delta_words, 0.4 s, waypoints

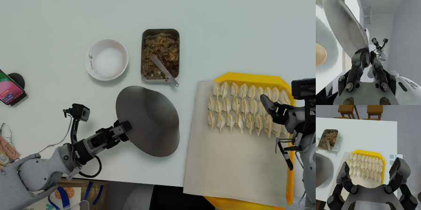R 264 649 138, -10 55 83, 99 3 10, 120. L -140 663 57, 86 9 50, 7 -100 5, 6. Camera 859, -9 98 17, 100 9 0

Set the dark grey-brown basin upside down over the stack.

L left 19 down 8 near 11 tipnear 1 tipleft 2 open 34
